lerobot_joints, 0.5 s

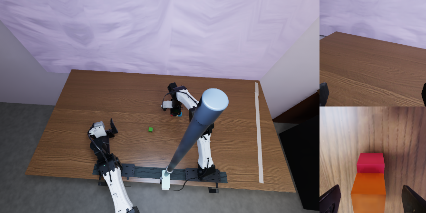R joints 22 131 102 -62 0 -68, 402 -81 47, -1 0 -100, 100 1 -1, 59. L joints 30 4 4 -8 14 -1, 223 336 206, 95 29 -11, 29 -95 7, 96. Camera -100 18 1009, 49 1 -87, 5 -100 2
{"right_j1.pos": 22.1, "right_j2.pos": 131.4, "right_j3.pos": 102.5, "right_j4.pos": -61.8, "right_j5.pos": -0.1, "right_j6.pos": -68.0, "right_grip.pos": 61, "left_j1.pos": 29.6, "left_j2.pos": 3.9, "left_j3.pos": 4.1, "left_j4.pos": -7.5, "left_j5.pos": 13.6, "left_j6.pos": -1.4, "left_grip.pos": 100}

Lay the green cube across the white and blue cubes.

{"right_j1.pos": 26.4, "right_j2.pos": 127.0, "right_j3.pos": 106.8, "right_j4.pos": -69.6, "right_j5.pos": -0.1, "right_j6.pos": -60.8, "right_grip.pos": 62, "left_j1.pos": 29.6, "left_j2.pos": 3.9, "left_j3.pos": 4.1, "left_j4.pos": -7.5, "left_j5.pos": 13.6, "left_j6.pos": -1.4, "left_grip.pos": 100}
